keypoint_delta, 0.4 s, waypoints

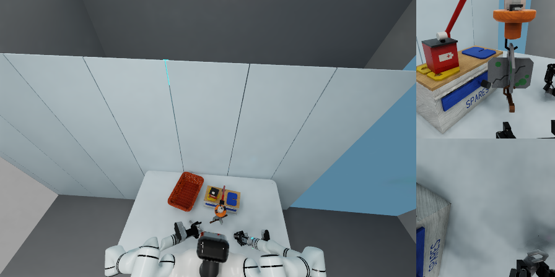R 221 1297 279, -48 79 38, 6 46 -88, 19. L -21 1216 308, 79 45 41, 46 0 -89, 62. Camera 1340, 1 73 68, 100 -2 0

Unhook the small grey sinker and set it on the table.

R497499495526499519529489557 L500500500500500500501500500
